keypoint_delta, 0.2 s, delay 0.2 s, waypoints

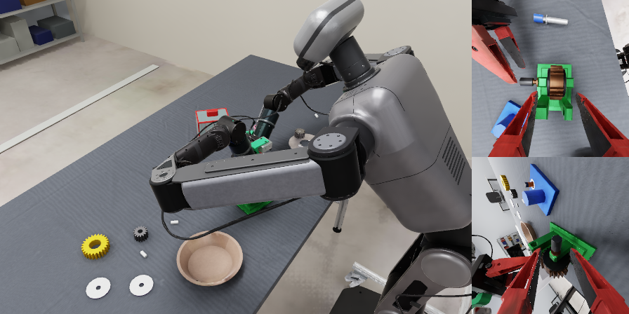R 51 816 992, -40 62 -67, 49 76 42, 46. L 59 787 901, 33 90 27, 63 1 -77, 55. Camera 906, 0 63 78, 100 0 0

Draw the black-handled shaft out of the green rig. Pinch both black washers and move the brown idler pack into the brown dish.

R494507491507513505497494496 L502513502504501497498501504
